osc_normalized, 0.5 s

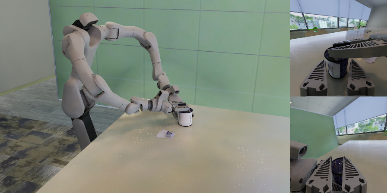R 586 112 114, 73 65 -18, 63 -76 -17, 44. L 586 105 47, 64 -65 -42, -71 -70 0, 101. Camera 967 -1668 838, -32 88 -34, 94 34 0

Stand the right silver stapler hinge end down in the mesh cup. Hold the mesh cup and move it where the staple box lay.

[-0.167, -0.146, 0.330, 0.000, 0.000, 0.000, 0.26, -0.003, 0.000, -0.004, -0.006, -0.004, 0.005, -0.94]
